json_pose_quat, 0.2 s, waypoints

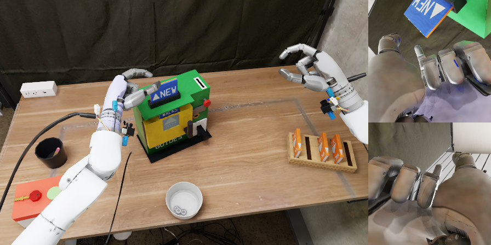R 556 -264 416, 37 91 -17, -83 24 -51, 27, tips -63 -141 230, -59 -177 230, -30 -142 132, -9 -145 129, 10 -152 121. L 629 73 349, 37 -90 -25, 92 39 -5, 33, tips -57 151 216, -55 194 217, -24 157 120, -4 160 116, 15 165 107. Camera 35 94 876, 62 -11 -77, -18 -98 0
{"right": {"position": [0.556, -0.264, 0.416], "rotation": [0.610, -0.581, 0.499, 0.202], "gripper": 0.027, "thumb": [-0.063, -0.141, 0.230], "index": [-0.059, -0.177, 0.230], "middle": [-0.030, -0.142, 0.132], "ring": [-0.009, -0.145, 0.129], "little": [0.010, -0.152, 0.121]}, "left": {"position": [0.629, 0.073, 0.349], "rotation": [0.500, 0.421, 0.669, -0.355], "gripper": 0.033, "thumb": [-0.057, 0.151, 0.216], "index": [-0.055, 0.194, 0.217], "middle": [-0.024, 0.157, 0.120], "ring": [-0.004, 0.160, 0.116], "little": [0.015, 0.165, 0.107]}}

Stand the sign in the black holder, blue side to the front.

{"right": {"rotation": [0.611, -0.581, 0.499, 0.201], "gripper": 0.029, "thumb": [-0.063, -0.142, 0.230], "index": [-0.058, -0.176, 0.230]}, "left": {"position": [0.590, 0.103, 0.364], "rotation": [0.497, 0.420, 0.673, -0.352], "gripper": 0.060, "thumb": [-0.062, 0.141, 0.217], "index": [-0.060, 0.205, 0.218], "little": [0.015, 0.166, 0.107]}}
